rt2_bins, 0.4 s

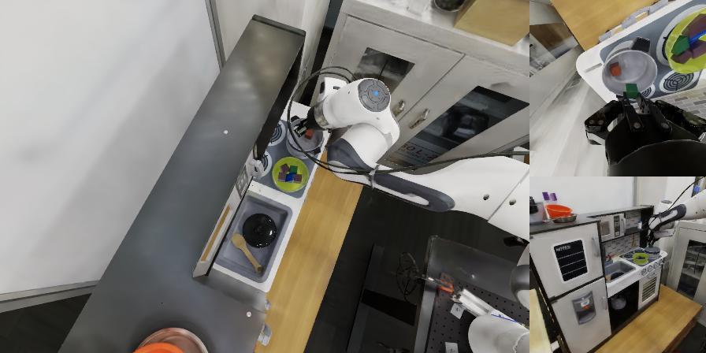R 782 -400 99, 38 -19 -91, 44 90 -1, 25. Camera 744 28 841, 11 -28 -95, -93 -36 0

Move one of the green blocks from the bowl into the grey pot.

0 129 125 106 127 127 134 254
